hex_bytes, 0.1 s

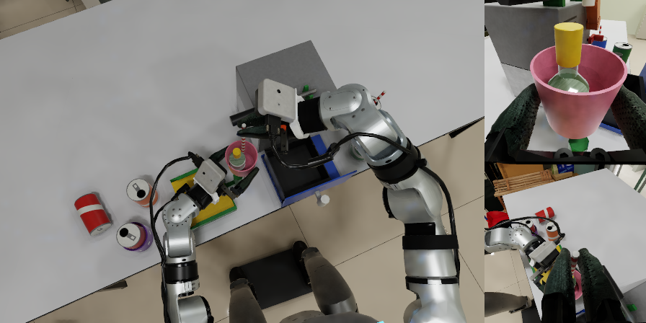R 2 541 223, -87 50 2, 3 1 100, 5. L -3 725 224, 68 18 71, 72 0 -69, 62. Camera 869, 0 96 29, 100 0 0

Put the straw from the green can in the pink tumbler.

78182C83C7FA8087FFFFF800800800800800800B6E
